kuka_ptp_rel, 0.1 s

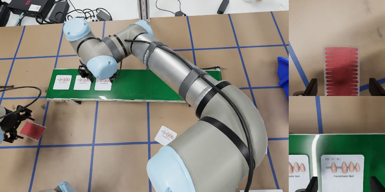R joints 126 -43 57 -105 -91 39, 573 192 95, 0 0 -100, -7 -100 0, 82. L joints -50 -95 -134 -42 90 -29, 384 524 42, 0 0 -100, 93 -36 0, 79. Camera 173 -22 811, 41 4 -91, -2 -100 -5

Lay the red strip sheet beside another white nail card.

R: GRIP(82.7)
L: GRIP(79.0)
